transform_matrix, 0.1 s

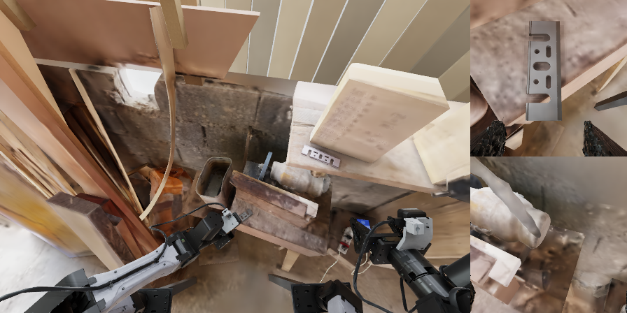R 191 -356 304, 83 -1 -55, 0 -100 1, 94. L 235 4 43, 36 -56 -74, -83 -55 1, 50. Camera 110 -3 785, 50 -2 -87, -2 -100 1
right matrix: 0.554 -0.002 0.833 0.191 0.006 -1.000 -0.006 -0.356 0.833 0.008 -0.554 0.304; gripper: 0.094
left matrix: 0.416 -0.834 0.362 0.235 -0.616 -0.552 -0.563 0.004 0.669 0.011 -0.743 0.043; gripper: 0.050

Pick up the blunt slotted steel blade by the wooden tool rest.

left matrix: 0.408 -0.825 0.391 0.242 -0.584 -0.565 -0.583 -0.005 0.702 0.009 -0.712 0.034
